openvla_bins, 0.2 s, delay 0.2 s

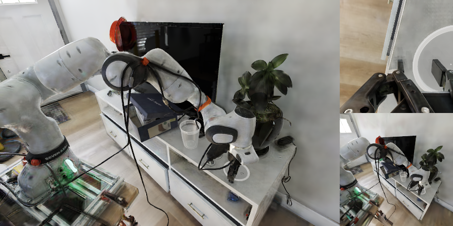R 287 289 780, 7 84 54, 55 -48 69, 45. Camera 701, -8 -84 -53

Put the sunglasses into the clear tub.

128 126 127 128 128 128 139
